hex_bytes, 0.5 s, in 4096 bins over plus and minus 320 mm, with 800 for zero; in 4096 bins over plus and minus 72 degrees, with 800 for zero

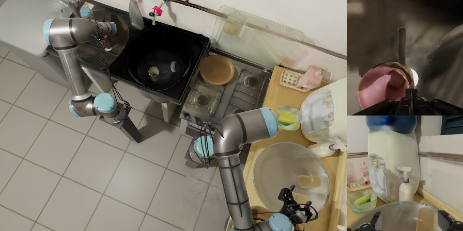R 588 1041 -56, 69 33 64, 67 1 -74, 88. L -563 1427 1079, 2 99 10, 4 10 -99, 4. Camera 1369, 0 96 29, 100 0 0

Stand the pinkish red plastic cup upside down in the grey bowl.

8FD4998978FC66783C0018027C3662800800800FFF
